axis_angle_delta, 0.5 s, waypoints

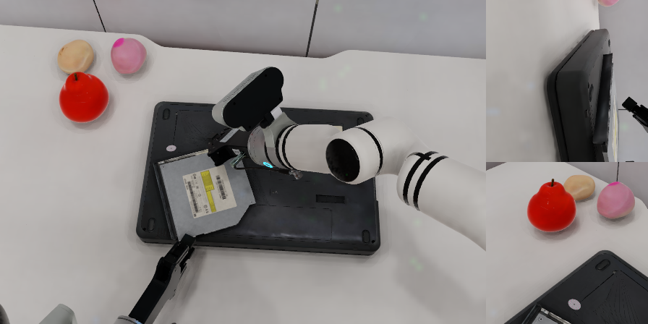R 466 87 68, 38 55 -74, 79 -61 -5, 0. L 288 113 60, 88 -35 -32, 30 -11 95, 22. Camera 109 16 782, 41 3 -91, 7 -100 0

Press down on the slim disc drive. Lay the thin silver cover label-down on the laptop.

right position: -0.6 -0.6 -1.1; rotation: 0.11 0.69 -0.71 0.7
left position: 1.4 0.3 0.7; rotation: 0.73 -0.65 0.22 0.4; gripper: 2.2
